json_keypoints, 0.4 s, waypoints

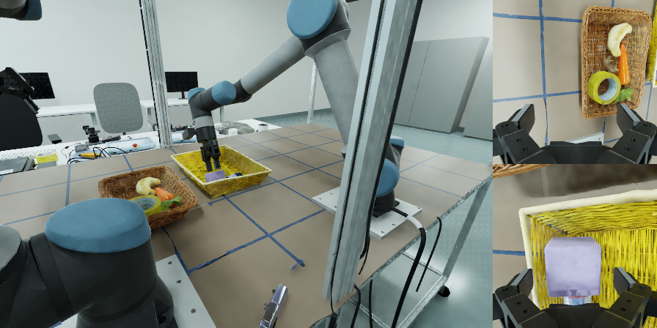R 401 6 87, -43 3 -90, 90 -6 -44, 85. L 406 501 327, 0 -36 -93, 1 -93 36, 85. Camera -343 355 440, 77 -52 -38, -56 -83 0
{"right": {"points": [453.1, 1.8, 195.2, 353.9, 8.9, 110.1, 447.9, 2.2, 64.4]}, "left": {"points": [406.1, 544.7, 438.5, 407.1, 452.3, 345.8, 405.6, 549.8, 307.7]}}

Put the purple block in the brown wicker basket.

{"right": {"points": [442.1, 0.1, 170.8, 342.6, 7.0, 86.0, 436.6, 0.3, 40.0]}, "left": {"points": [406.1, 544.7, 438.4, 407.1, 452.1, 345.7, 405.5, 549.8, 307.5]}}
